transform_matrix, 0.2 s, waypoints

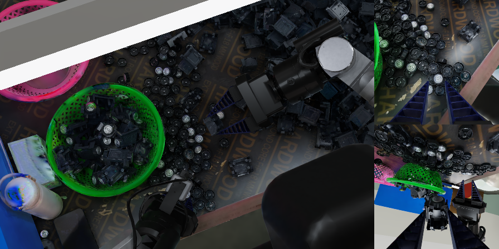R 356 -40 149, 4 86 -50, -97 -8 -22, 40. L 254 86 48, 40 -51 -77, -78 -62 0, 31. Camera 100 142 1211, 25 -11 -96, -41 -91 0
right matrix: 0.234 -0.971 0.042 0.356 -0.497 -0.083 0.864 -0.040 -0.836 -0.223 -0.502 0.149; gripper: 0.040
left matrix: 0.475 -0.784 0.399 0.254 -0.600 -0.620 -0.505 0.086 0.644 0.001 -0.765 0.048; gripper: 0.031

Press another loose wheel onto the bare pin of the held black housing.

right matrix: 0.233 -0.971 0.046 0.357 -0.495 -0.077 0.866 -0.040 -0.837 -0.224 -0.499 0.150; gripper: 0.015
left matrix: 0.478 -0.786 0.393 0.252 -0.601 -0.619 -0.506 0.084 0.641 0.006 -0.768 0.041; gripper: 0.030
